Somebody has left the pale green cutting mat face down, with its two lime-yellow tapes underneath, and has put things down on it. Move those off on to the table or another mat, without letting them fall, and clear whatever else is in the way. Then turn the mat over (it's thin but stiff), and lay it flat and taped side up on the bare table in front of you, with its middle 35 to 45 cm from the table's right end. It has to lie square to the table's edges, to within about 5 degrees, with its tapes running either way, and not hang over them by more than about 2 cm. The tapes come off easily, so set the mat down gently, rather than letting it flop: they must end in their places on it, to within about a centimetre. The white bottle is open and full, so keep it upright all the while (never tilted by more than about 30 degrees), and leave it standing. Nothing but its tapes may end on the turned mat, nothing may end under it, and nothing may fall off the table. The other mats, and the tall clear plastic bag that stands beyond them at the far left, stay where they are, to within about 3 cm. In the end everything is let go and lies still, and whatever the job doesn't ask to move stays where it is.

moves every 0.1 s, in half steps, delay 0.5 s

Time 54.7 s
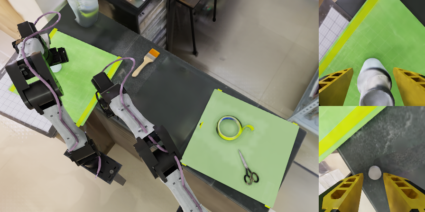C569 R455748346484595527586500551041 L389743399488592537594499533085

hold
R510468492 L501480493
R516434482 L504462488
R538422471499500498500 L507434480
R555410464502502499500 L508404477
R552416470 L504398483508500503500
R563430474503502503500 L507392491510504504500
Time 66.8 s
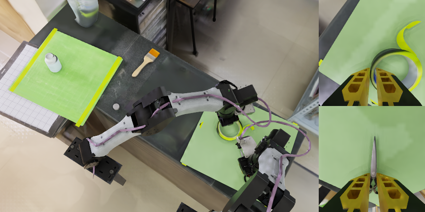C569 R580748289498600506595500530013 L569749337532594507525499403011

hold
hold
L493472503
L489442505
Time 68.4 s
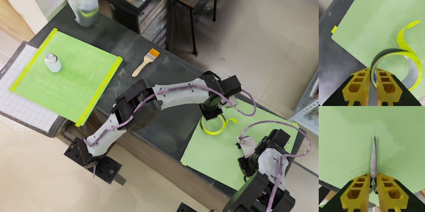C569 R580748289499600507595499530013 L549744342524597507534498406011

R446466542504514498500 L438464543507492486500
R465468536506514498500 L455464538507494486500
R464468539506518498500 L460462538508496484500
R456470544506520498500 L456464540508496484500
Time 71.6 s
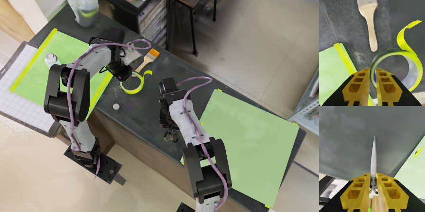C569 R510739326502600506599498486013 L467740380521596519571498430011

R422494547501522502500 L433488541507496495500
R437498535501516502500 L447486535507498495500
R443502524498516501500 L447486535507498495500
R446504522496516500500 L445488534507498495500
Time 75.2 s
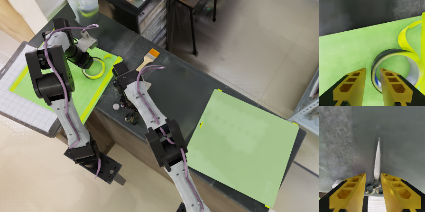C569 R474749347503600506591500459031 L425749401520594526583498445028

L500496500
L500496500
L498496501
L498496501
L500496500
L498496501
L500496500
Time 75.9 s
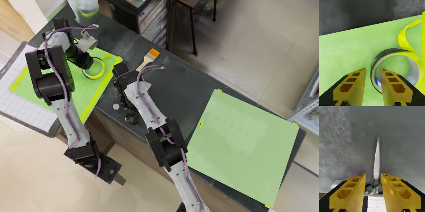C569 R474749347503600505591499459031 L425749400520594526583498445028

L500496500
hold
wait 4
R504468500
R506438500
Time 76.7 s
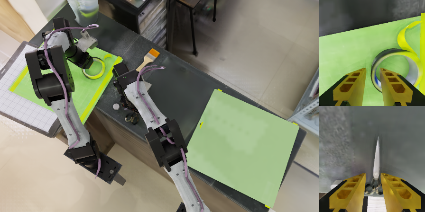C569 R474749347503600505591499459031 L425749401520594527583498445028

R506426500
R527426497505508502500
R554440484503516501500
R550454486502516499500
R552450506510520504500 L500472494
R557458511513522505500 L500442489
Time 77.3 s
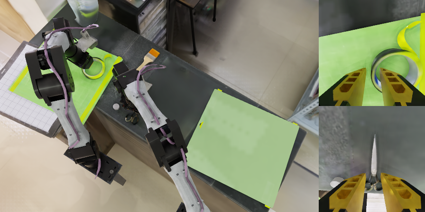C569 R475744347504600505591499459031 L425749401520594527583498445028

R558470500510520504500 L500428489
R566470503513524505495 L514426492501502502500
R568474507516524506495 L528436495499504503500
R575480504515526505500 L542446491495506504500
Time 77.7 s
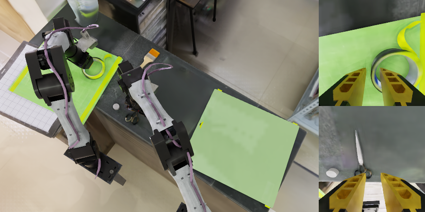C569 R482738342506600501588495453031 L425749400520594527583498445028

R549482514515520505500 L535464496495504504500
R551484513515520505500 L542470496496506506500
R556486509515522505500 L547472493497506508500
R573486498512524504500 L556470494498506510500
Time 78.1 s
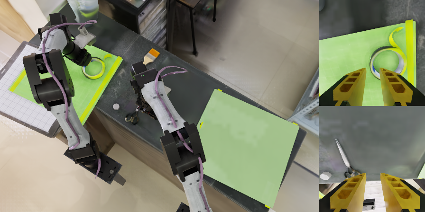C569 R494736336507600498583493444027 L425738399519594528583499444028

R557482511514520503500 L547474498499504507500
R557482513515520505495 L550484495499506509500
R560486508514520503495 L554494490498508512500
R574490495512524502500 L568498487498510516500
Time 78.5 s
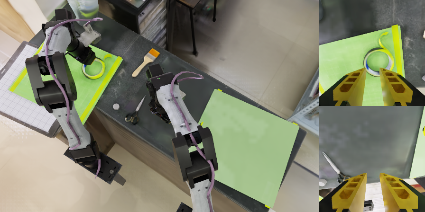C569 R504736333507600498576494436027 L432734397519595524580499440028

R559486506512520502500 L557500487498508512500
R560484508513520501500 L556506483497508514500
R562486504513520501500 L554512478498508516500
R576490495512524502500 L567516472499512518500
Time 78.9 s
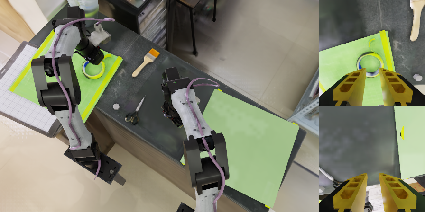C569 R515736330507600499569494428022 L440732395517596523577502436028

R562486504512520502500 L555512481499510513500
R563488506513520501495 L554510484504508514500
R564490504513518499495 L553510482506508515500
R578490494511522500500 L565514473506512519500
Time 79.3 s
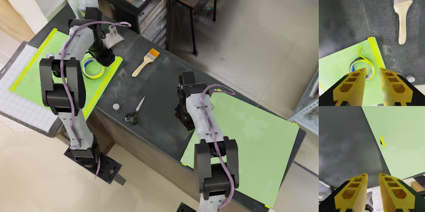C569 R525736327506600498560495420022 L451733392512597520571506430028

R564488502511516500500 L555508481505510513500
R564488504511516500500 L551506481508510514500
R567490500510516498500 L549506477511510515500
R579490493510520498500 L560510467512514519500
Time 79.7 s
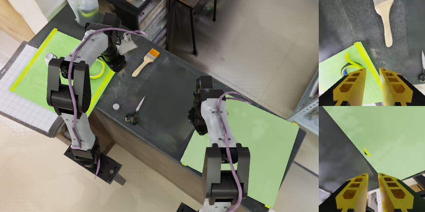C569 R536736324506600498550495414018 L461735387507598518564509424028

R566490498510516498500 L553506476510512513500
R566488498510514498495 L547506476512510512500
R571490499510514498495 L545504473514510514500
R581490492510518498500 L555508460516514517500
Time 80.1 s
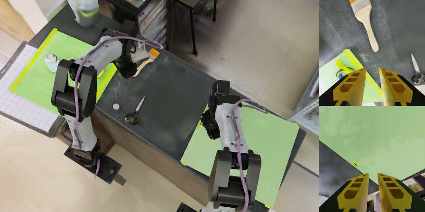C569 R547736321506600498540496408018 L470737381502598518556514418028

R568490496510514498500 L548504469514512512500
R566490497509514496500 L542504472515510511500
R570490497509514496500 L539502469518510512500
R584490493509518496500 L547504457521514513500
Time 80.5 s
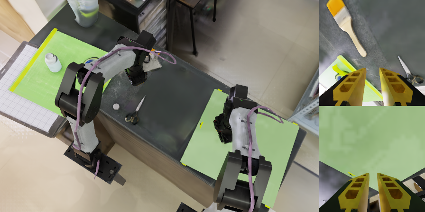C569 R558736318506600497529496404013 L479739374498598521546519413028

R573490498509514496500 L543502467517512510500
R574490500509514496495 L536500468518510508500
R579492502509514496495 L534500467523510508500
R591492501508518494500 L541500453524516510500
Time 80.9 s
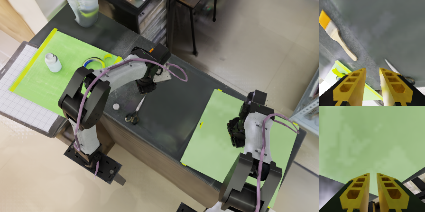C569 R569736314505600497519496402013 L487740367494597525536526410028

R574498502506514498500 L535500464520512507500
R573502498504514498500 L532498467521512504505
R576502495504516498500 L527496465523512503505
R589502489504520498500 L534496451526516505500
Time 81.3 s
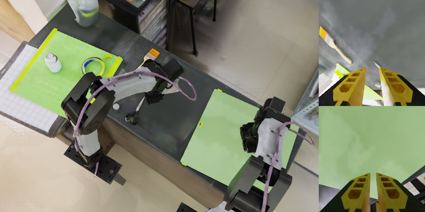C569 R579735310506600497508497400008 L493741359493595532525533409028

R574502491502516499500 L530496464523512503500
R572502492502514499500 L527496465524512501500
R573504489502514499500 L523494462526512500500
R587504486502518499500 L525494451529516501500
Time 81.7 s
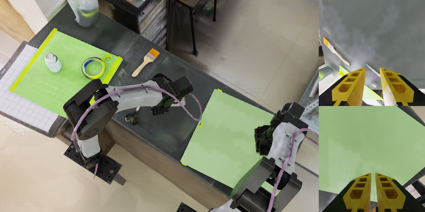C569 R590735307506600498497498400008 L499742350493592539513540409032

R597508479502522499495 L529492440530522499500
R597510477502522499495 L528492441531522496500
R582512483500518500500 L522490450530518494500
R568524487500516500500 L521486446531520491500
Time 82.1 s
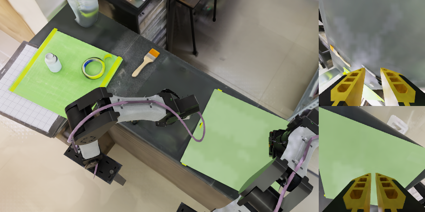C569 R602735304506600498486499401008 L503743342496588547502547412032

R558536489500514500500 L520486440532522489500
R543536493500510500500 L515486453528518489500
R534524499501506497500 L515484448528520484500
R530510509504504494500 L514482444529522481500
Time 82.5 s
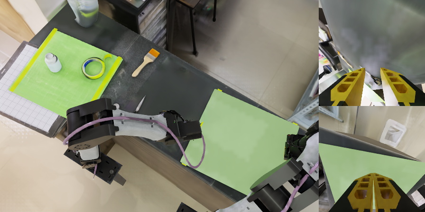C569 R616736300506600498473499404000 L507743329504583555487555418032

R529502512506502493500 L512482456525518483500
R527500513506502493500 L511480448527522480500
R526500511504502494500 L509478444528524478500
R526500511504502494500 L507480458525518481500
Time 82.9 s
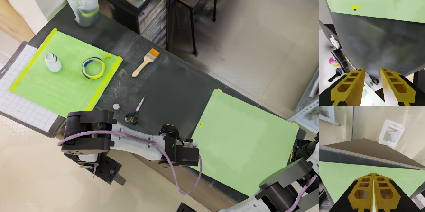C569 R620741297503600495468496405000 L509742319515577562478564426032

R521502509505502496500 L505480450523520477500
R512506504 L502476447523522473500
R504506500 L496482437526528470500
L497486434526530468500
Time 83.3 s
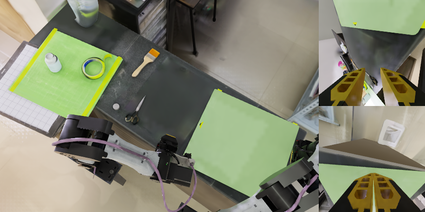C569 R621741297504600496468497405000 L510741309529569566471572437032

L499498451525524466500
L500508459524520464500
L503528471526512468500
L504536479522508469500
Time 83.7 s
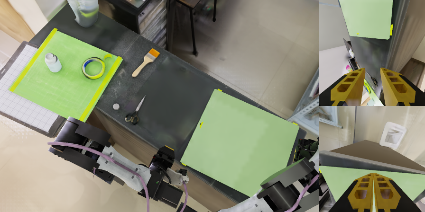C569 R624741298506600497467499405000 L509740298545561565466579449032

L507528486518504471500
L508522492513502473500
L508516494512502476500
L507518497511500480500
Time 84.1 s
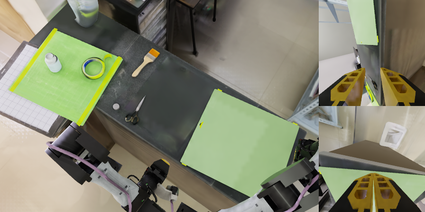C569 R624741298506600497467499405000 L507742290560549563469587462032

L504516498513502484500
L504514498514502486500
L505512496511502485500
L507512495511502485500
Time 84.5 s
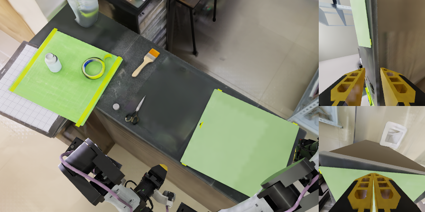C569 R624741298506600498467500405000 L508748288564541565475591467032

L507510495511502485500
L508504494510502487500
L508498494508504488500
L508496494507504491500
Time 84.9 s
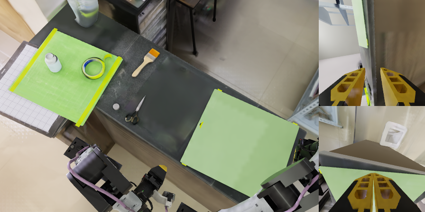C569 R624741298506600498467500405000 L507751289565537566478593470032

L507496495507504491500
L505496496508504494500
L503494497510504494500
L504496498509502496500
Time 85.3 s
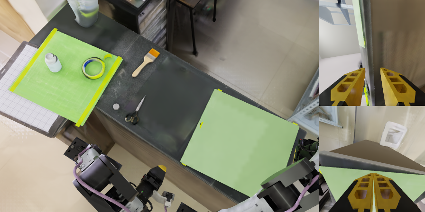C569 R624741298506600498467500405000 L507753289565535567481594471032

L504498498506502498500
hold
hold
hold
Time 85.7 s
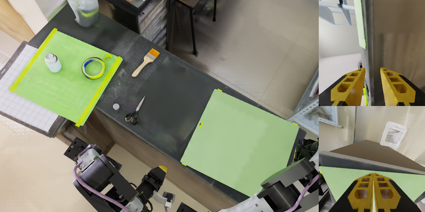C569 R624741298506600498467500405000 L508752288567533567482594472032

hold
hold
R500516500
R500532500
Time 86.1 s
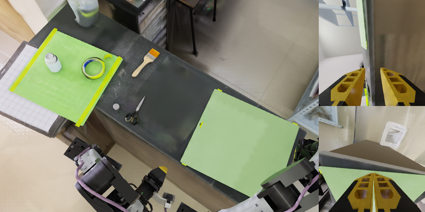C569 R624741298506600498467500405000 L508752288568530567484595474032

R500542500
R495550498
R494546496
R494540496
R497528497
R494522496
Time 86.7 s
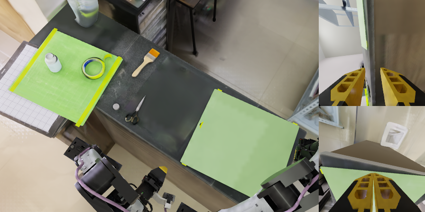C569 R625743299507600499467501405000 L508752288568530567484595474032

R486518497
R476518499
R467516503
R466510506
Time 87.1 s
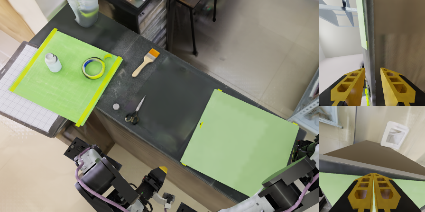C569 R625747299507600498467501405000 L508752288568530567483595475032

R462502513
R455502517
R444502517
R438502517
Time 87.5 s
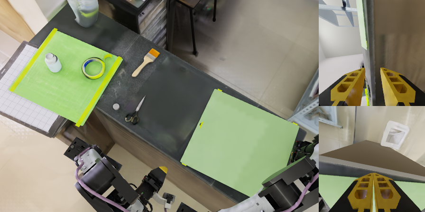C569 R623749298506600497467499406000 L508752288568530567483595475032

R435502516
R435502516
R433504515
R433504515
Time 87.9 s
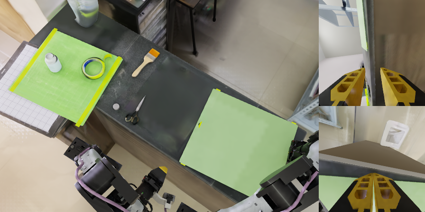C569 R621749299508600497466500406000 L508752288568530567483595475032

R436502513
R440504512499500507500
R447504509499500507500
R457502505
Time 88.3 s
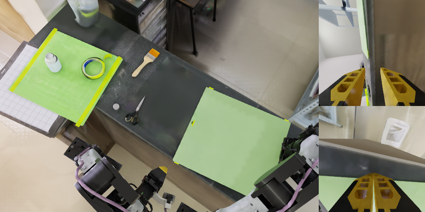C569 R614749302509600497467500406000 L508752288568530567483595474032

R458504502
R456504503500498506500
R454504504499498507500
R450506505499498507500
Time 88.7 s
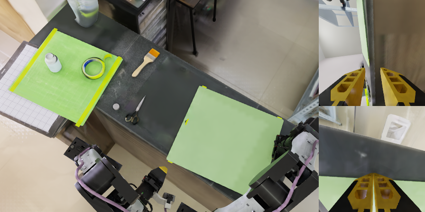C569 R609749304509600497467500406000 L508752288568530567483595474032

R452506505499498507500
R459506500499498507500
R464506497499498507500
R468506496499498507500
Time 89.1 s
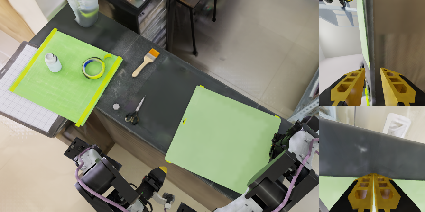C569 R607749305510600497466501406000 L508752288568530567483595474032

R468504496499498507500
R468504496499498507500
R472504496499498507500
R477504497499498507500
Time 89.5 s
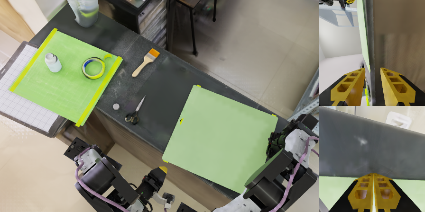C569 R605749306510599497466501406000 L508752288568530567483595474032

R479504496498498505500
R479504496498498505500
R485502495
R490502496
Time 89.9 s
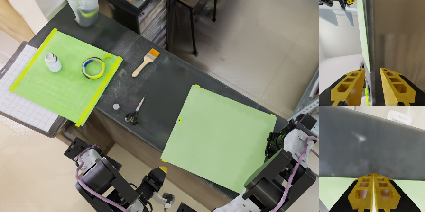C569 R604749306509600497466501406000 L508752288568530567483595474032

R491502495
R491502495
R491502495
R475502497
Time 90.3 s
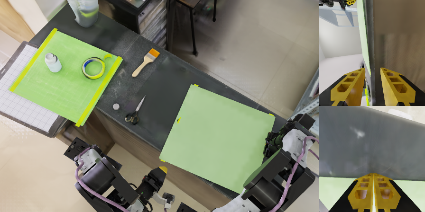C569 R602749306508600498467501406000 L508752288568530567483595474032

R461502499
R450502504
R451502507
R454502508
R456502509
R460502512
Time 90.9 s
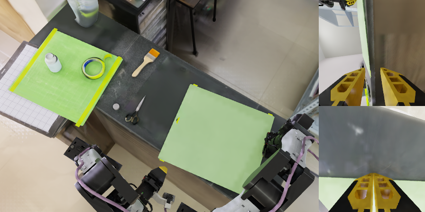C569 R599749306507600497467500406000 L508752288568530567483595474032

R460502514
R463502515503504497500
R462502518506504498500
R462504518506504498500
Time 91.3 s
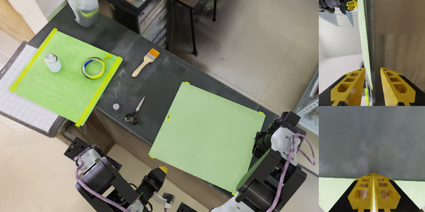C569 R589749306506600495469497405000 L508752288568530567483595474032

R460504519506504498500
R461502521506504498500
R461502521506504498500
R475502519506504498500
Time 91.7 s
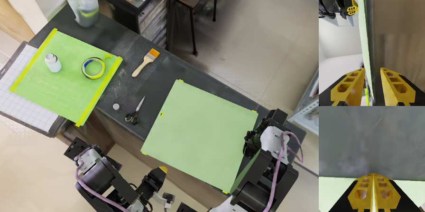C569 R581749307506600494469496405000 L508752288568530567483595474032

R492502516507504497500
R509494516507504497500
R519486514507504497500
R527464513506504498500
